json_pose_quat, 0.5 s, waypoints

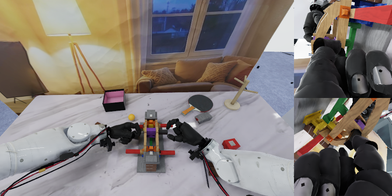R 463 -96 123, 1 97 -23, -100 0 -3, 23, tips -54 -114 190, -43 -145 199, -50 -116 104, -25 -109 113, -14 -106 107. L 462 32 106, -22 -97 8, 64 -21 -74, 0, tips -9 132 200, -4 126 193, -23 116 122, -2 109 119, 11 106 112. Camera 164 -9 619, 72 1 -69, 0 -100 -2
{"right": {"position": [0.463, -0.096, 0.123], "rotation": [0.447, -0.563, 0.547, 0.429], "gripper": 0.023, "thumb": [-0.054, -0.114, 0.190], "index": [-0.043, -0.145, 0.199], "middle": [-0.050, -0.116, 0.104], "ring": [-0.025, -0.109, 0.113], "little": [-0.014, -0.106, 0.107]}, "left": {"position": [0.462, 0.032, 0.106], "rotation": [0.188, 0.314, 0.601, -0.711], "gripper": 0.000, "thumb": [-0.009, 0.132, 0.200], "index": [-0.004, 0.126, 0.193], "middle": [-0.023, 0.116, 0.122], "ring": [-0.002, 0.109, 0.119], "little": [0.011, 0.106, 0.112]}}

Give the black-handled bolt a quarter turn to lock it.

{"right": {"position": [0.463, -0.113, 0.126], "rotation": [0.446, -0.565, 0.547, 0.427], "gripper": 0.026, "thumb": [-0.054, -0.114, 0.189]}, "left": {"position": [0.465, 0.043, 0.110], "rotation": [0.191, 0.313, 0.601, -0.710], "thumb": [-0.010, 0.132, 0.200], "little": [0.011, 0.106, 0.111]}}
